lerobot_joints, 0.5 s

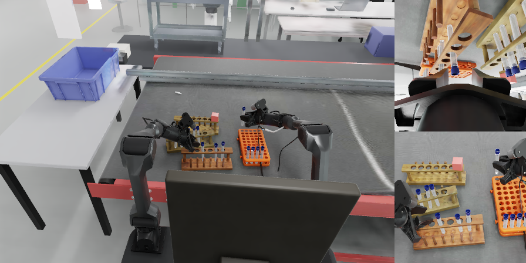R joints 3 118 -84 -83 -39 64, 546 -128 144, 66 67 -34, -71 70 0, 11. L joints -5 93 -59 -61 45 100, 364 124 138, 37 -67 -65, 90 43 7, 36. Camera -548 135 927, 78 -2 -63, -2 -100 0
{"right_j1.pos": 3.2, "right_j2.pos": 117.8, "right_j3.pos": -83.7, "right_j4.pos": -83.2, "right_j5.pos": -38.6, "right_j6.pos": 64.2, "right_grip.pos": 14, "left_j1.pos": -4.6, "left_j2.pos": 92.7, "left_j3.pos": -58.6, "left_j4.pos": -61.0, "left_j5.pos": 45.2, "left_j6.pos": 99.7, "left_grip.pos": 44}

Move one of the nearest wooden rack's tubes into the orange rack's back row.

{"right_j1.pos": 2.5, "right_j2.pos": 119.5, "right_j3.pos": -82.3, "right_j4.pos": -77.9, "right_j5.pos": -40.1, "right_j6.pos": 58.5, "right_grip.pos": 0, "left_j1.pos": -4.4, "left_j2.pos": 94.9, "left_j3.pos": -57.5, "left_j4.pos": -63.1, "left_j5.pos": 47.6, "left_j6.pos": 101.3, "left_grip.pos": 44}
